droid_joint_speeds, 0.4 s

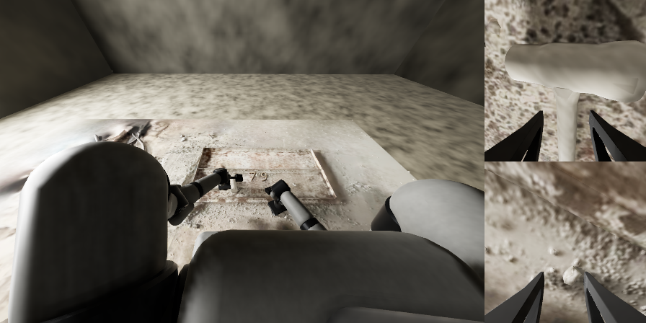R joints 9 12 -25 -101 -26 86 -30, 385 -125 15, -1 1 -100, 44 -90 -2, 38. L joints -23 19 -45 -64 -35 32 -44, 543 168 27, 21 0 -98, -96 -16 -21, 44. Torso joints 11. Base. Camera 65 59 743, 69 1 -72, 1 -100 0

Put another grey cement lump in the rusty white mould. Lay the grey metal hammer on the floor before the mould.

[0.00, -0.02, 0.01, 0.04, -0.01, -0.03, 0.01, 1.00, 0.01, -0.01, 0.01, 0.02, -0.01, -0.02, 0.03, 1.00, 0.000, 0.000, 0.000, 0.000]
